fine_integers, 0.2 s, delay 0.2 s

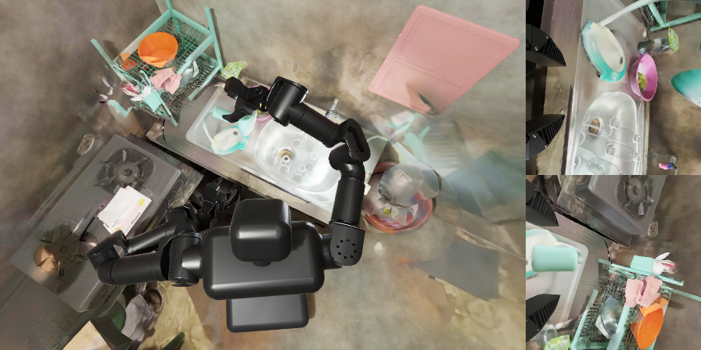R 573 106 395, 31 68 -66, 95 -28 16, 83. L 345 135 141, 78 -37 -51, -43 -90 0, 61. Camera -33 -3 1311, 32 -2 -95, -7 -100 -1
57294,10593,39480,-19986,-16127,-10370,8317,34530,13477,14066,24894,-5708,14232,6142

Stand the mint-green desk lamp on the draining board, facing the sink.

done
